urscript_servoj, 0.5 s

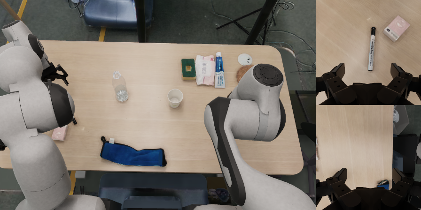R joints -1 -42 0 -153 0 112 45, 331 -255 313, 2 2 -100, -100 2 -2, 85. L joints 5 30 21 -103 -16 106 129, 508 448 119, -32 -26 -91, -64 77 1, 85. Camera 13 -21 1142, 40 1 -92, 6 -100 1
servoj([-0.0120, -0.7270, -0.0077, -2.6674, 0.0083, 1.9588, 0.7793]) # right
rq_move(0) # right
servoj([0.0848, 0.5190, 0.3716, -1.7988, -0.2876, 1.8549, 2.2533]) # left
rq_move(0) # left

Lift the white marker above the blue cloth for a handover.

servoj([0.1299, 0.6454, 0.3496, -1.6334, -0.2749, 1.7667, 2.3338]) # left
